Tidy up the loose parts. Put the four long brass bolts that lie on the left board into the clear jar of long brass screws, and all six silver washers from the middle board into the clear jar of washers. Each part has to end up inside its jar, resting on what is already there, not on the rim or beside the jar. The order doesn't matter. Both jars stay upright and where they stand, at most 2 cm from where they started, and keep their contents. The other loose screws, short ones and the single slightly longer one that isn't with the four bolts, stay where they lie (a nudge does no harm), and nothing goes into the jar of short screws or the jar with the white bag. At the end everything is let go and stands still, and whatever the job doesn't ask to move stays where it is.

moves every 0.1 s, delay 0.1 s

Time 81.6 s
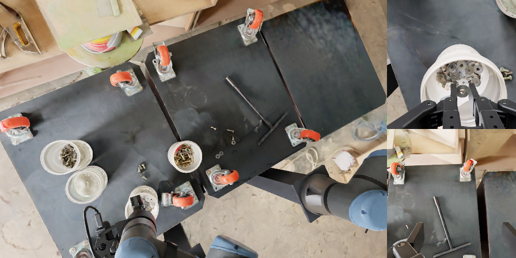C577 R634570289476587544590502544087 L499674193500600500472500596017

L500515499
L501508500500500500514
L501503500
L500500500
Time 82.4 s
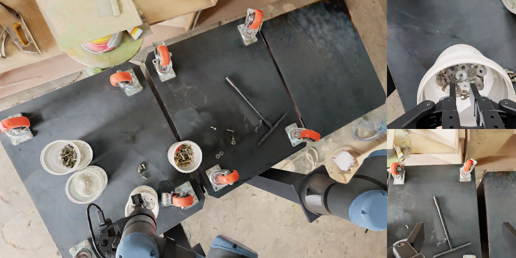C577 R634570289476587544590502544087 L500676193501600499472501596019

L504447503501500501506
L516442511501508501505
L527445517500516500500
L539453523500522500500
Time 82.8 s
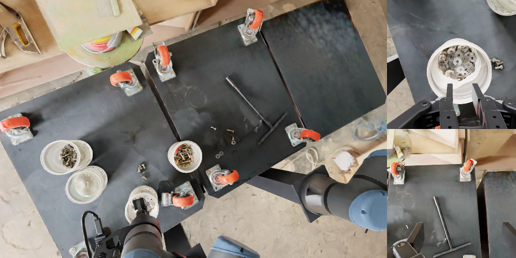C577 R634570289476587544590502544087 L503658195500600500477500597025

L543458525500522500500
L547463527500522500500
L547463528500522500500
L547463528500522500500
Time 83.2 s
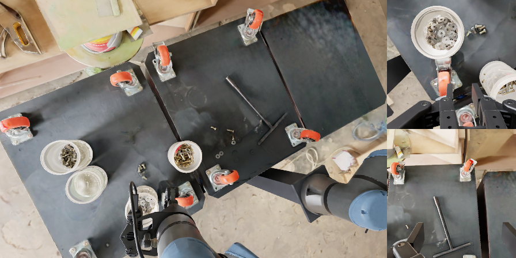C577 R634570289476587544590502544087 L519643204500600500505500600025

L547463527500522500500
L530476517500514500500
L512489507500506500500
hold
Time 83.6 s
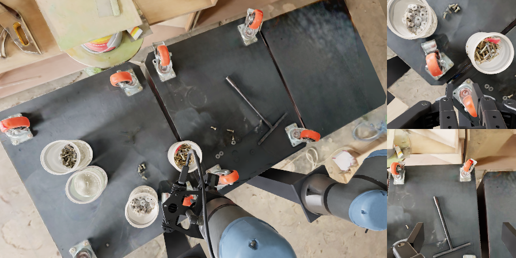C577 R634570289476587544590502544087 L533632212500600500527500596025

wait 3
L500501504500501500500
L503507513500506500500
L508515526500512500500
L515525538500519500500
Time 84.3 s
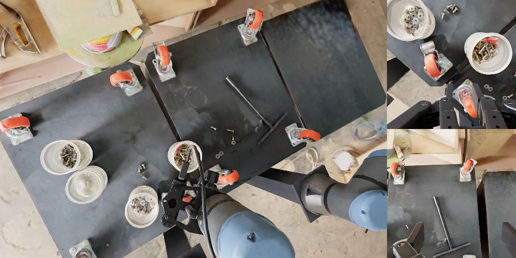C577 R634570289476587544590502544087 L534633215500600500531500595025

L523534547500524500500
L532545552500529500500
L543555553500531500500
L554565549500533500500
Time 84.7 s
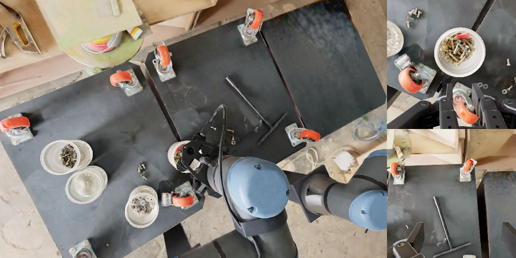C577 R634570289476587544590502544087 L542647232500600500559500581025

L564573542500534500500
L570578532500535500500
L572580521500533500500
L570578509500531500500
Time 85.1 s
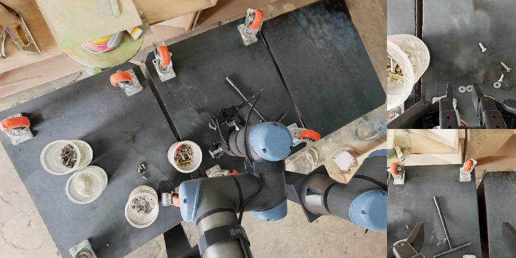C577 R634570289476587544590502544087 L565673246500600500587500549025

L564572500500528500500
L554562493500524500500
L541548491500518500500
L525530492500510500500
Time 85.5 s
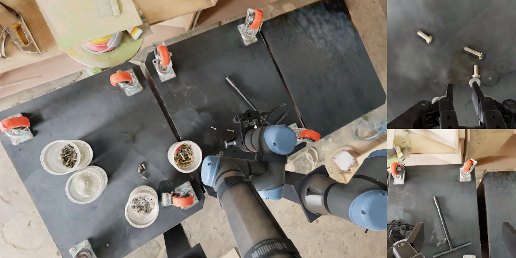C577 R634570289476587544590502544087 L587698247500600500598500517025

L511513496500504500500
L503503499
hold
hold
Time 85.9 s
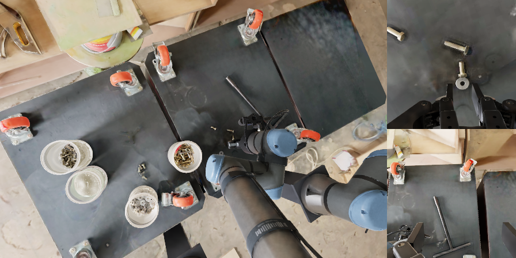C577 R634570289476587544590502544087 L592703245500600500599500511025

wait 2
L500506500
L500510501
L500510501
L500506501
L500503500
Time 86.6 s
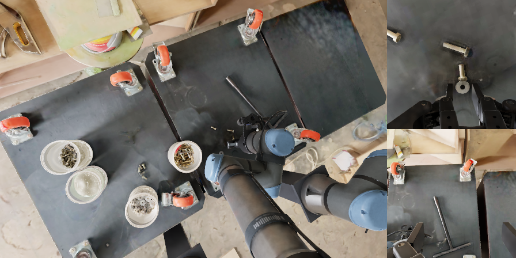C577 R634570289476587544590502544087 L592706246500600500599500511025

L500503500
hold
hold
hold
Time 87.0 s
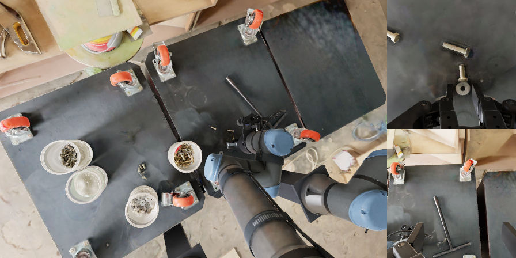C577 R634570289476587544590502544087 L592707246500600500599500511025

hold
L500500500500500500490
L500500500500500500490
L500499500500500500491
hold
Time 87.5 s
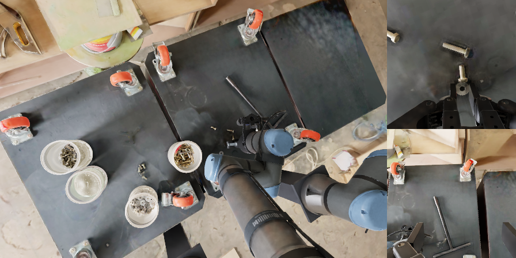C577 R634570289476587544590502544087 L592707246500600500599500511018

L500490500500500500483
L500480500500500500483
L497460497500500500483
L495449493
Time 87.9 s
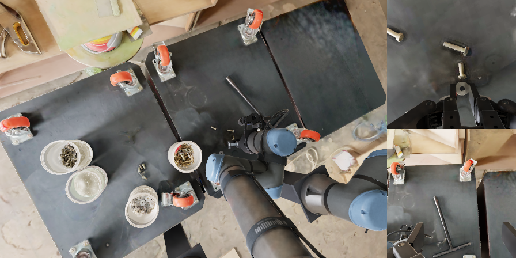C577 R634570289476587544590502544087 L592702246500600500599500511018

L488441484
L484442477
L477445468
L474449464
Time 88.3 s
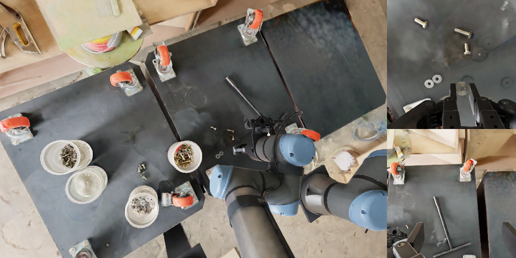C577 R634570289476587544590502544087 L587682239500600500599500511018

L470455459
L469458457
L480475471
L491490487
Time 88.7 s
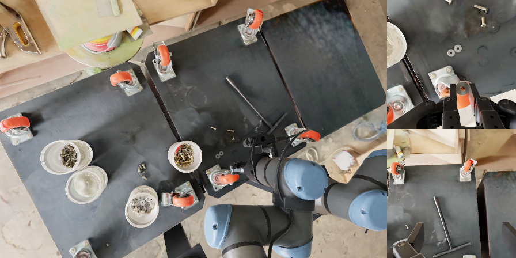C577 R634570289476587544590502544087 L577666225500600500599500511018

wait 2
L496500500
L486500501
L470499502
L455498501
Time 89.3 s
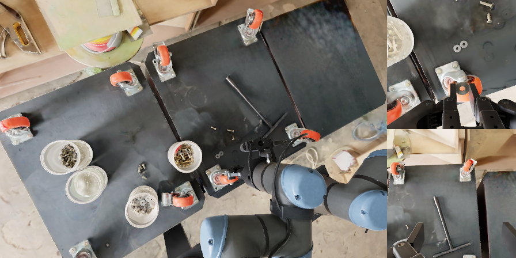C577 R634570289476587544590502544087 L573664224500600500599500511018

L442497499
L433497495
L426497490
L423498483
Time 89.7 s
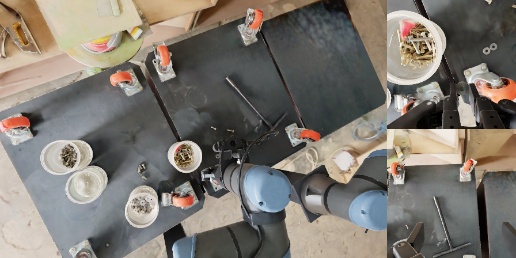C577 R634570289476587544590502544087 L552663223500600500599500511018

L423499476
L427500470
L432500465
L439501462
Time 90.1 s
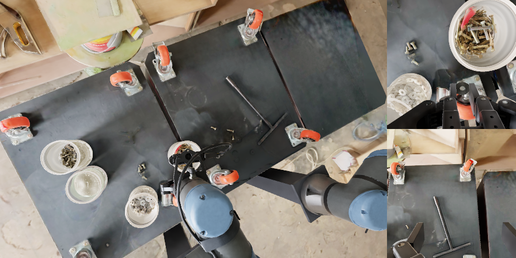C577 R634570289476587544590502544087 L528663216500600500599500511018

L447502460
L456503461
L465503464
L473503470
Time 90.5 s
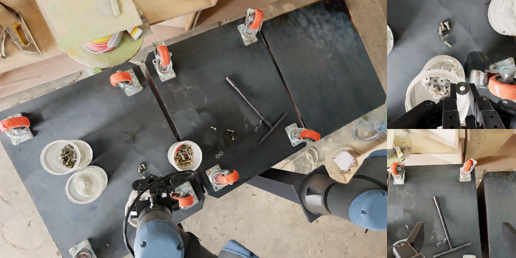C577 R634570289476587544590502544087 L508664202500600500599500511018

L481502477
L489501486
L496501493
L500501498
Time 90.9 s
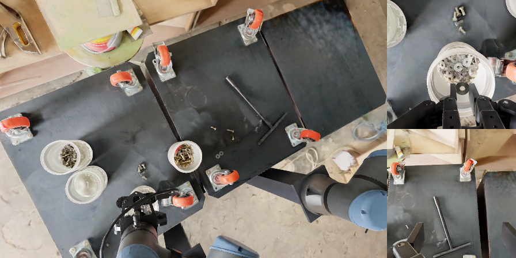C577 R634570289476587544590502544087 L499664193500600500599500511018

hold
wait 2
L500506500
L500512500
L500517501
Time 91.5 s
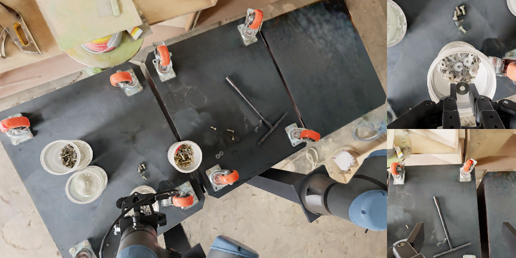C577 R634570289476587544590502544087 L499665193500600500599500511018

L500517501
L501515501
L501515500
L501515500
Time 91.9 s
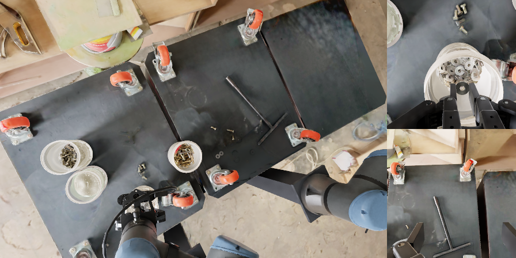C577 R634570289476587544590502544087 L499671193500600500599500511018

L500517499
L500517500
L500515500
L501508500500500500514
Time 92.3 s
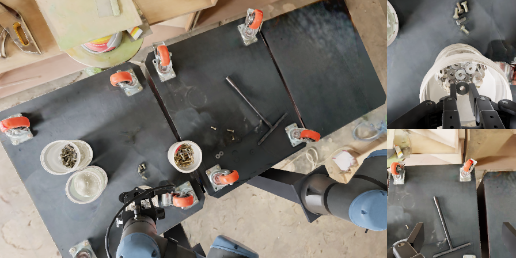C577 R634570289476587544590502544087 L499677193500600500599500511018

L501502499
hold
L500500500500500500494
L500488500500500500488
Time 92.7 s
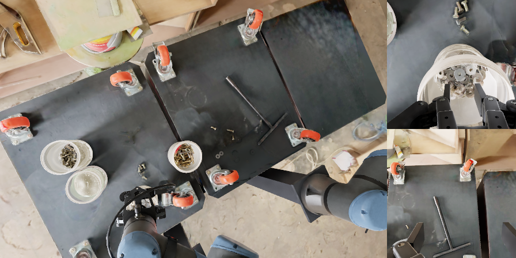C577 R634570289476587544590502544087 L500678193500600500599500511031

L500477500500500500489
L502457502500500500505
L504447503500500500506
L516442510500508500505
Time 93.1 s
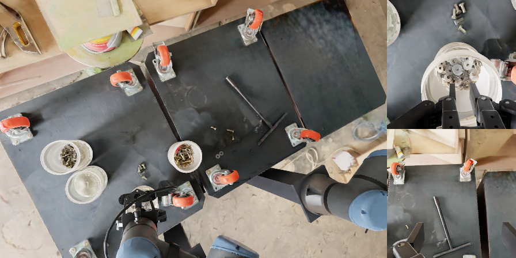C577 R634570289476587544590502544087 L500669193500600500599500511022

L527445515500516500500
L540453522500522500500
L544458524501522501500
L548463526501522500500
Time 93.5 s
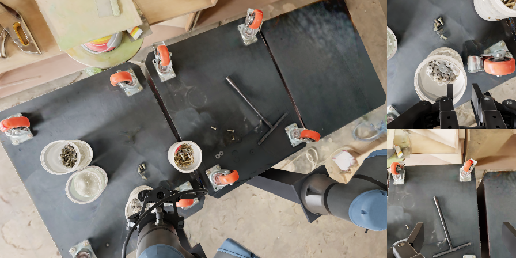C577 R634570289476587544590502544087 L511650199500600500600500492025

L548462526500522500500
L548462526500522500500
L548463526500522501500
L548463526500522500500
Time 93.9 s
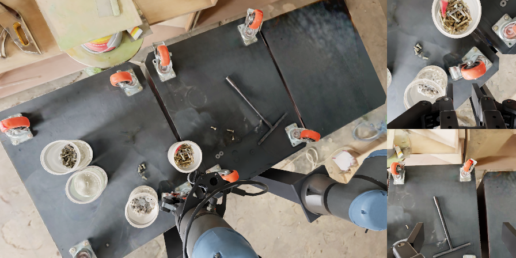C577 R634570289476587544590502544087 L528636208500600500594500465025

L548463526500522500500
L530476516500514500500
L513490507500506500500
hold
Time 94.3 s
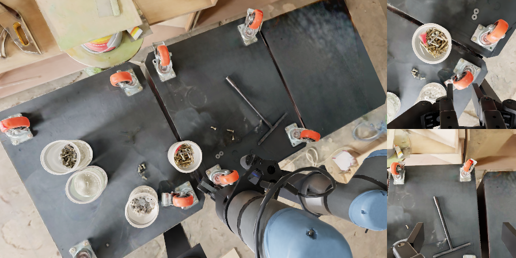C577 R634570289476587544590502544087 L543625216500600500583500444025

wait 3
L500501503
L501508509
L503518518500502500500
L507530527
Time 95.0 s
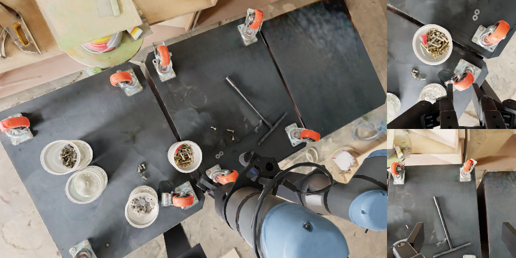C577 R634570289476587544590502544087 L543627218500600500583500444025

L512541532500503500500
L517551535500503500500
L523559535500504500500
L528567533499505500500
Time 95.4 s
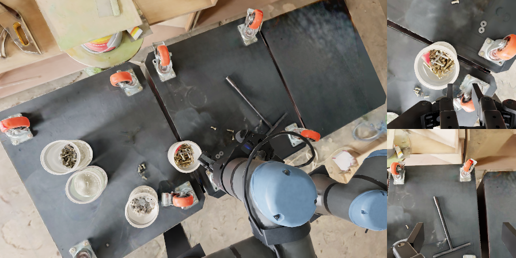C577 R634570289476587544590502544087 L546639228500600500581500442025

L533572527499505500500
L536576520500505500500
L539577512500504500500
L540576504500504500500
